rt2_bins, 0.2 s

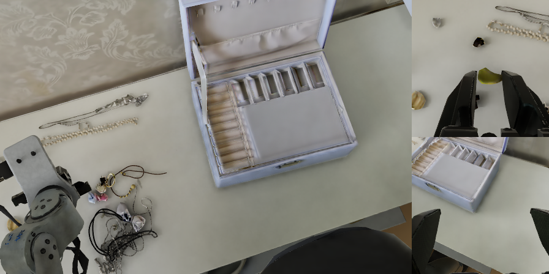R 173 -271 203, 74 36 -57, 40 -91 -5, 82. L 346 253 48, 60 14 -78, 20 -98 -2, 23. Camera 108 81 769, 30 -10 -95, -32 -95 0

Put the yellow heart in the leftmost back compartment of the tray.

0 128 128 128 128 128 128 0 122 87 137 127 126 94 219
